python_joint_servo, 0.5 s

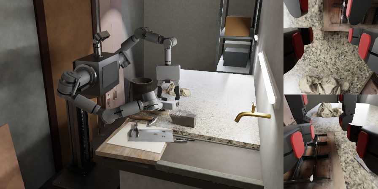R joints 153 -99 51 46 95 -63 114, 491 173 47, -1 96 -28, 100 1 -1, 106. L joints 143 -98 -97 -47 2 -77 -108, 476 223 36, 5 2 -100, -100 -7 -5, 106. Camera 936 -1679 798, -32 88 -34, 94 34 0
right.servo_j([2.676, -1.733, 0.891, 0.802, 1.663, -1.091, 1.993])
right.gripper.move(0.106)
left.servo_j([2.498, -1.712, -1.692, -0.816, 0.039, -1.341, -1.887])
left.gripper.move(0.106)

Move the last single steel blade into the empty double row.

right.servo_j([2.680, -1.714, 0.890, 0.842, 1.659, -1.099, 2.027])
left.servo_j([2.484, -1.713, -1.694, -0.825, 0.041, -1.348, -1.885])
